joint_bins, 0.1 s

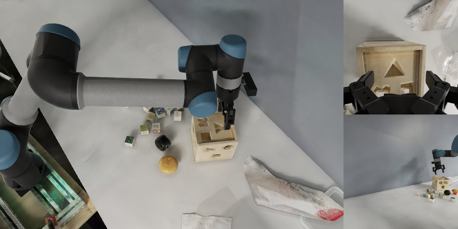R joints -224 -53 59 -97 -105 -3, 584 -474 188, -17 -19 -97, -64 -72 26, 85. Camera 56 -717 1089, 39 36 -85, 68 -73 0

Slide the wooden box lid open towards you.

128 130 126 128 128 128 132
